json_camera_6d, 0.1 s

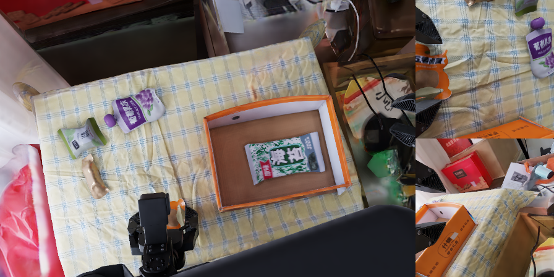R 333 -35 811, -70 -28 66, 16 83 53, 45. L -84 146 916, -5 -33 94, 100 -8 2, 82. Camera 935, 0 -19 -98
{"right": {"position": [0.333, -0.035, 0.811], "rotation": [0.693, -0.480, 0.538, 0.165, 0.832, 0.530], "gripper": 0.045}, "left": {"position": [-0.084, 0.146, 0.916], "rotation": [-0.074, -0.939, -0.337, 0.996, -0.085, 0.019], "gripper": 0.082}}

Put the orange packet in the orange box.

{"right": {"position": [0.332, -0.035, 0.811], "rotation": [0.693, -0.480, 0.538, 0.165, 0.832, 0.530], "gripper": 0.044}, "left": {"position": [-0.084, 0.144, 0.899], "rotation": [-0.073, -0.939, -0.337, 0.996, -0.084, 0.019], "gripper": 0.080}}
